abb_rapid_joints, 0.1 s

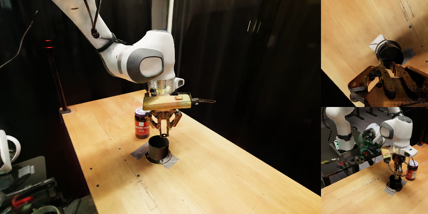R joints 27 23 -19 -120 3 146 -52, 594 75 108, 6 -9 -99, -86 50 -10, 23. Camera 307 -314 472, 50 73 -47, 84 -54 5
MoveAbsJ [26.9,23.4,-18.5,-119.7,2.7,145.7,-52.4], vmax, fine, tool0;
g_MoveTo 22.7;

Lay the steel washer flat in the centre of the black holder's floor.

MoveAbsJ [23.9,23.4,-15.8,-119.2,9.6,141.9,-54.0], vmax, fine, tool0;
g_MoveTo 0.5;
